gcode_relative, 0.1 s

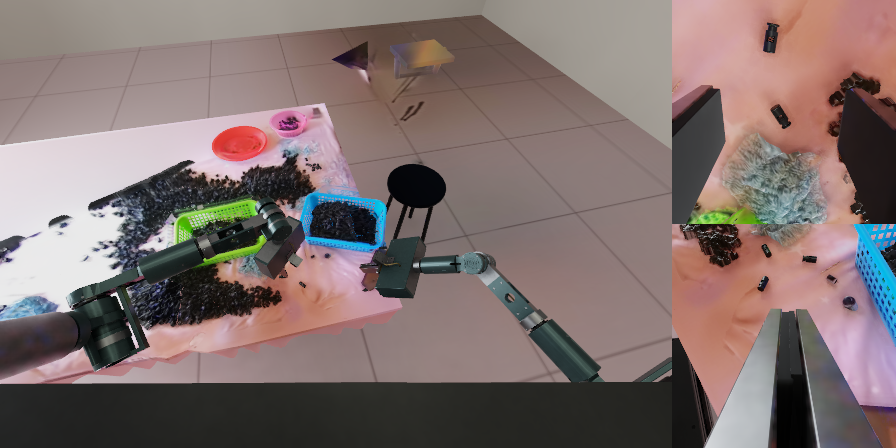R 486 -84 193, 29 72 -63, 93 -37 0, 0. L 523 139 134, 2 -5 -100, -86 51 -4, 44. Base. Camera 109 1 911, 59 0 -80, 0 -100 0

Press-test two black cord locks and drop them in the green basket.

T1 G91 G1 X-1.6 Y9.5 Z1.0 A0.0 B0.1 C1.8 S0.0
T2 G91 G1 X1.5 Y3.0 Z-12.7 A2.1 B0.3 C-2.5 S43.9
M100 (base) 0.0 0.0 -0.1
